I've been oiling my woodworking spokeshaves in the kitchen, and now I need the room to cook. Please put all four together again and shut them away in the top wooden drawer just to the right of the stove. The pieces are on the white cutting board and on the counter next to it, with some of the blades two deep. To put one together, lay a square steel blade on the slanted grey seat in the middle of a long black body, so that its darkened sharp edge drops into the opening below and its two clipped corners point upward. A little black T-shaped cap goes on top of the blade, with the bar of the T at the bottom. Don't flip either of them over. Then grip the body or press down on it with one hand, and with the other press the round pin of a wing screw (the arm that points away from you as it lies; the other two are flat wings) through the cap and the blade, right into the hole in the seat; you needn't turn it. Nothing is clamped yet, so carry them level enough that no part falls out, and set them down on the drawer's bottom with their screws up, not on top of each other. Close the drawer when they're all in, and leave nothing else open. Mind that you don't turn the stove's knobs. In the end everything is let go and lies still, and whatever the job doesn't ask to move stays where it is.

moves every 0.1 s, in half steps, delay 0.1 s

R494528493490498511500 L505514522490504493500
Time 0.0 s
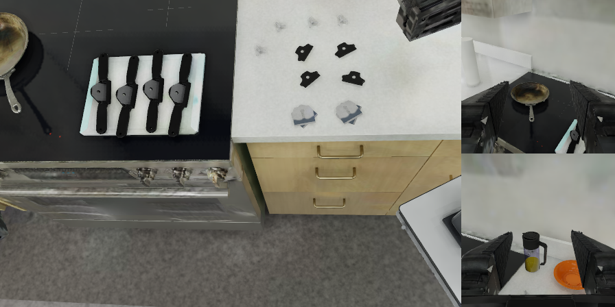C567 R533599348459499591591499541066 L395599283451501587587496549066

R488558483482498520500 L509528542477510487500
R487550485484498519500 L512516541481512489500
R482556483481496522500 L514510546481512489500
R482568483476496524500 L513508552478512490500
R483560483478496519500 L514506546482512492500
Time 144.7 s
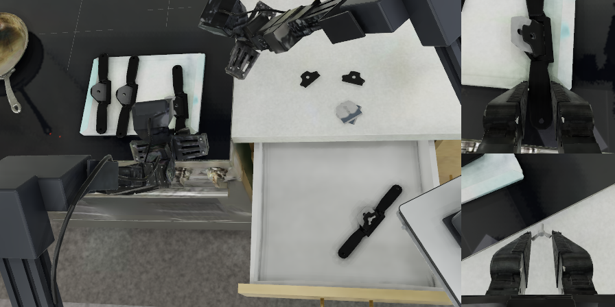C567 R465696379458582539542479588022 L438707343496569572600501505024

R434480456481470480500
R437486455480470482500
R440494454480468482500
R443506452478466481500
R444508450477464483500
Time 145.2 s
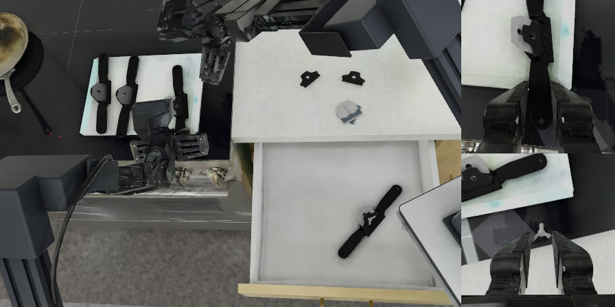C567 R453692369465592517516488598022 L438707343496569572600501505024

R442510449478464485500
R447508453479466488500
R461508466485476493500
R469516477491484496500
R474524481493490497500
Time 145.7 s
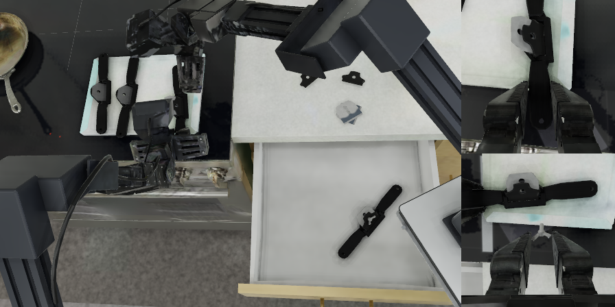C567 R444693360471596499494499600022 L438707343496569572600501505024

R474524484495492497500
R475524482496492500500
R478518485496492500500
R482518487496494498500
R485516489
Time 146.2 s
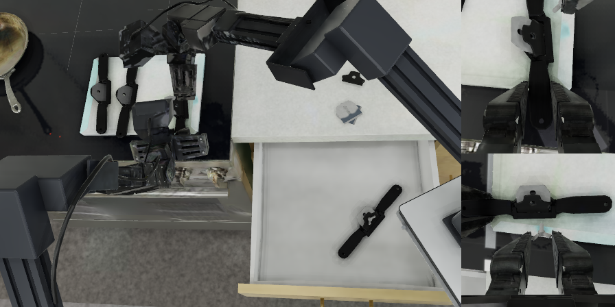C567 R441697358472596495490502599022 L438707343496569572600501505024

R484518488498494499500
R484516488
R485512493
R491508496
R495508497
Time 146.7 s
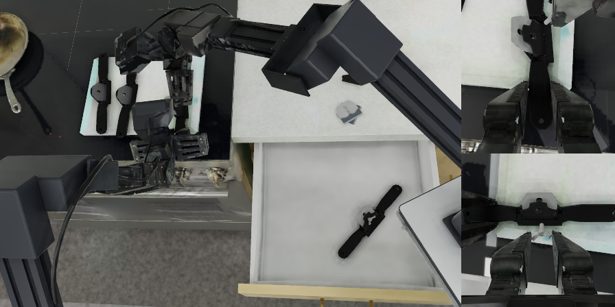C567 R439698356473596494488503599022 L438707343496569572600501505024

R495506497
R495506497
R496506498
R496504498
R496502498
hold
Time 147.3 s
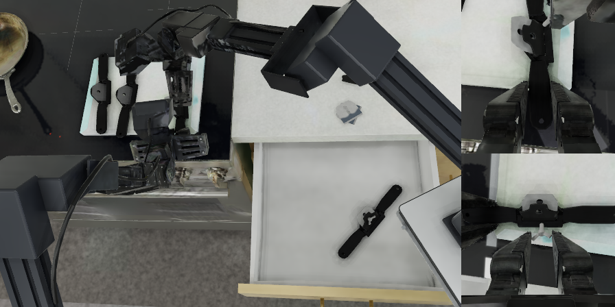C567 R438699356473596494488503599022 L438707343496569572600501505024

hold
hold
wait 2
R496506500
R492508498
R489510495
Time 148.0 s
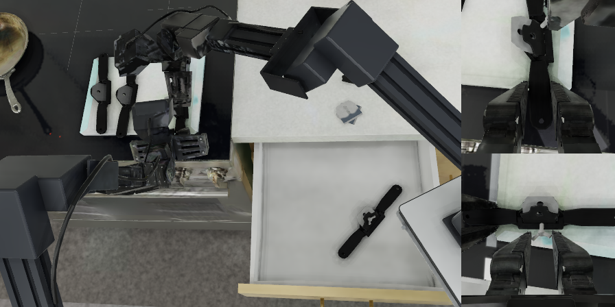C567 R438700356473596493487503599022 L438707343496569572600501505024

R487510494
R487512494
R491512496
R495506497
hold
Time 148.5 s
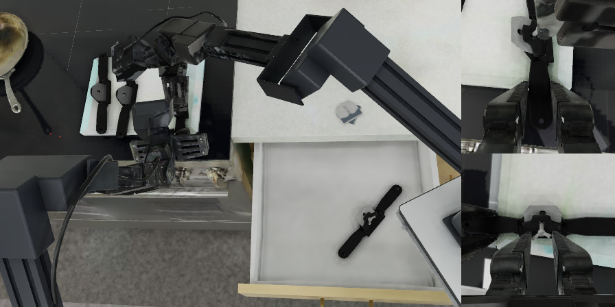C567 R435702354472596493487503599022 L438707343496569572600501505024

hold
hold
hold
hold
hold
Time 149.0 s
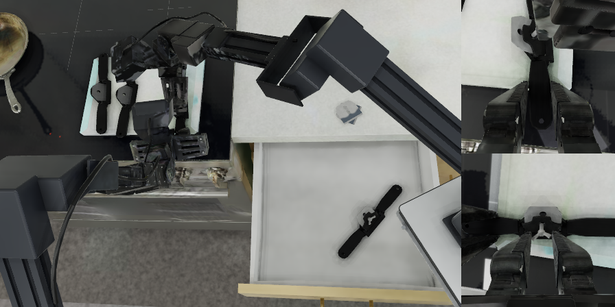C567 R435702354473596493487503599022 L438707343496569572600501505024

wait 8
R497504501
R496506500
R496508500
R494510499
R497506501
hold
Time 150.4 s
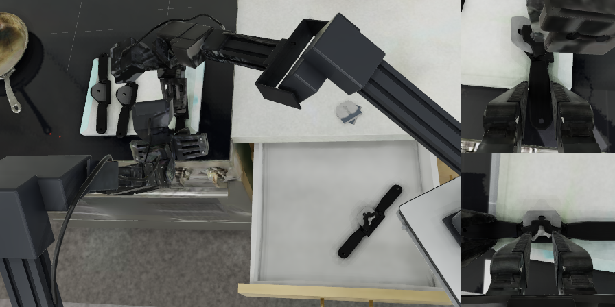C567 R434704355473596493487503599022 L438707343496569572600501505024

hold
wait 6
R497504501500500500490
R496508500
R494512499498500499504
R492512498
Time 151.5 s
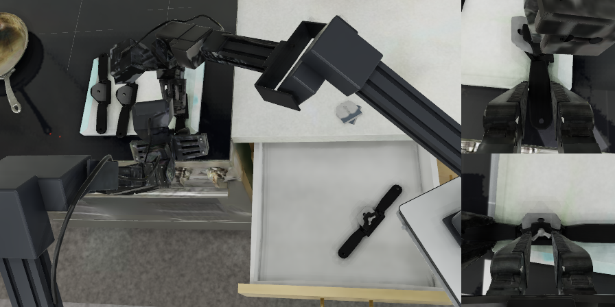C567 R434705355473596493487503599022 L438707343496569572600501505024

R496508500500500500490
R498508499
R499508497500500500504
R499506497
R500506500500500500490
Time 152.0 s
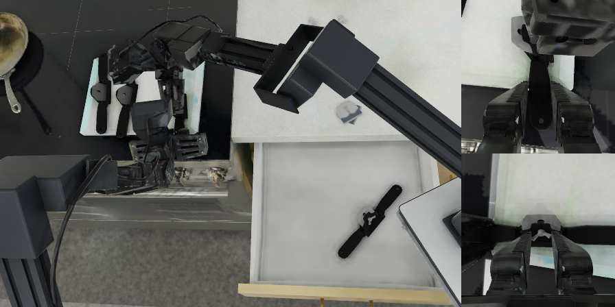C567 R433705355473596493487504599022 L437707343495569572600501506024

R500506500
R499506497500500500504
R501506498
R501506498500500500490
R501506498
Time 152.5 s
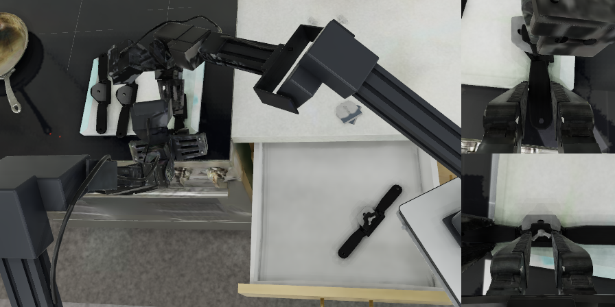C567 R433705355473596493487504599022 L437707343495569572600501506024

R501506498500500500504
R501506498
R501506498
R501502498500500500526
R503498499500500500526
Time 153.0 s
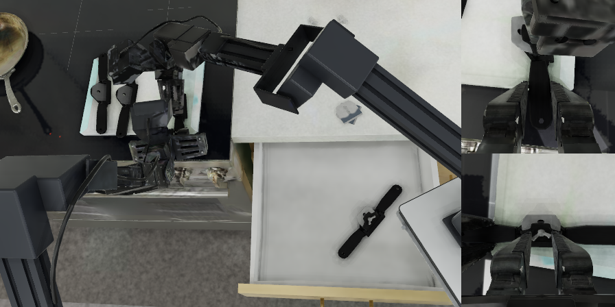C567 R433705355472596493487503599029 L437707343495569572600501506024

R503496499498498499517
R503498497
R503496499
R502496501
R524476505498502499511
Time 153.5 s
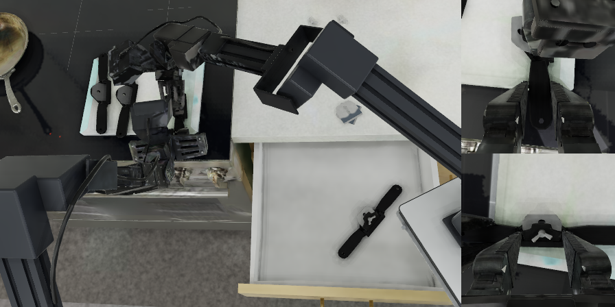C567 R433705355473596493487504599046 L437707343495569572600501506024

R548456507499506497511
R560436513499508497507
R572442516500518496500
R584462510497526492500
R582476503496528489500
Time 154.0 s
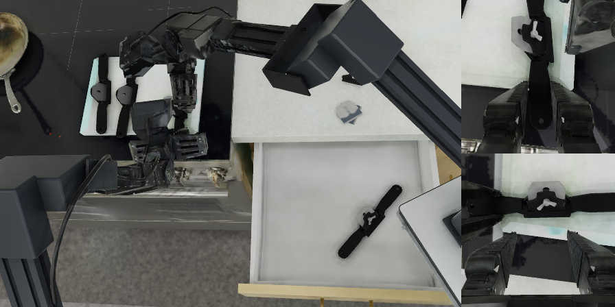C567 R445699354477597492495507600057 L437707343495569572600501506024

R584480499496528489500 L503500499500500500518
R587482498498528490500 L501500498500500500518
R585482502498528490500 L500500500500500500513
R586484500498528490500 L493500501
R590486500498530490500 L490500502
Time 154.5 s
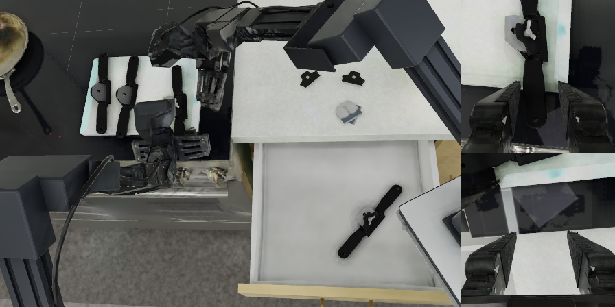C567 R461698353483598494517509598057 L439707343496569572600501505041

R587488498500528491500 L490498502
R589492497500530491500 L491498500
R592496496500530491500 L491498500
R586496496499528493500 L495498502
R588496497499530493500 L495494502492498494500
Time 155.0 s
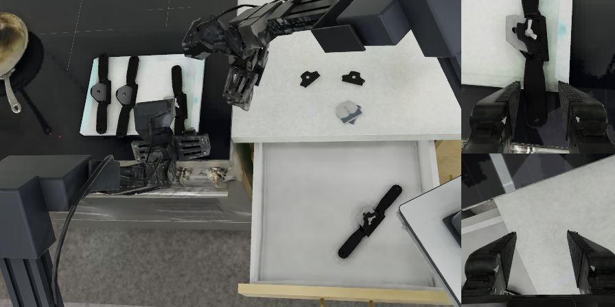C567 R478697352488599496538508592057 L438707343496569572600501505041

R593500495499532493500 L498490504481500489500
R587502494499528493500 L500486504477500487500
R589504493500530491500 L500474515476500489500
R592506492498532490500 L501472521476500491500
R583506492499528493500 L501472522479500493500
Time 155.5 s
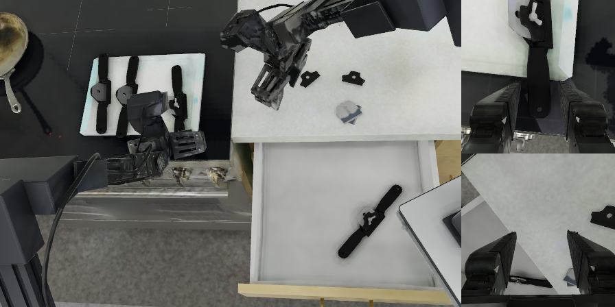C567 R495698351492600498559506581057 L438708340502583556600494507041

R586508491497530492500 L501472522478500496500
R589510488499532493500 L499472522475500502500
R580510489499528493500 L498470523479500503500
R582510490498530495500 L496470522478502510500
R581512487496530494500 L499472522478500510500
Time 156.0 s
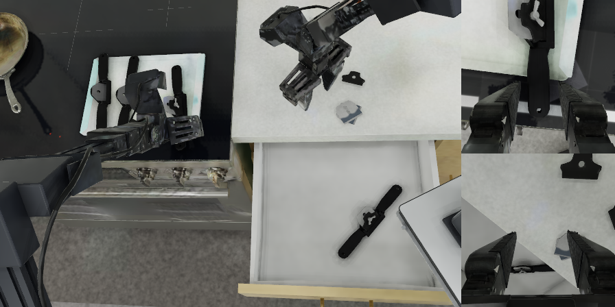C567 R509700350495600499575504566057 L437707341502593537599494509041

R578512488496528494500 L504476520480500510500
R560520490498520495500 L510490516488502508500
R543526489498514495500 L512498512494502504500
R533530487497510497500 L511500514
R533534482495506496500 L511500514
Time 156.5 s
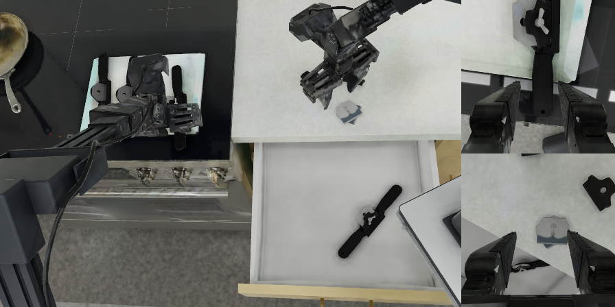C567 R518703351497600500584503554057 L437706342497596527599500511041

R533532482495506496500 L511498514
R529528480494506495500 L512498512502502501500
R529526480494506495500 L511496514
R528526482494506495500 L511496514
R528526482495506496500 L512496512500502500500
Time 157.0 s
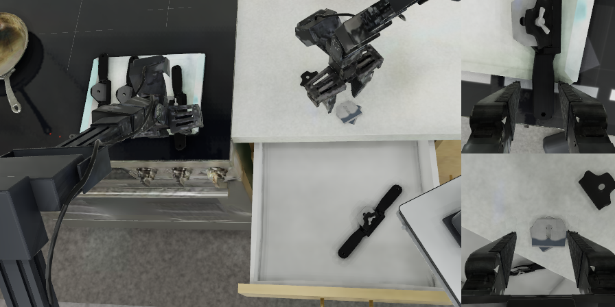C567 R520707351497600500586502551057 L436708342497596526599500511041

R525522483495506496500 L512494512
R524516482495504497500 L512494512
R522512481493502497500 L512494512
R522512481493502497500 L511492514
R520512481494502495500 L511490514
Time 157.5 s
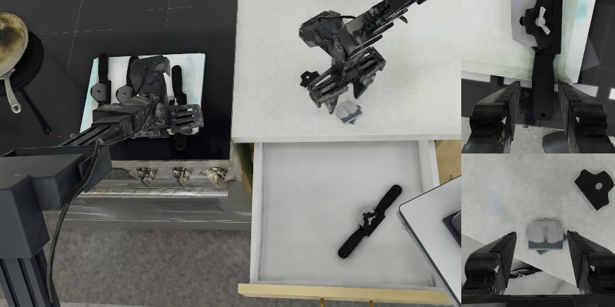C567 R521709351497600500587502550057 L436708342497597525599500511041

R520510481495500496500 L511490514
R516508485 L509494509
R510504492 L506496505
R504502495 L503498503
R502502496
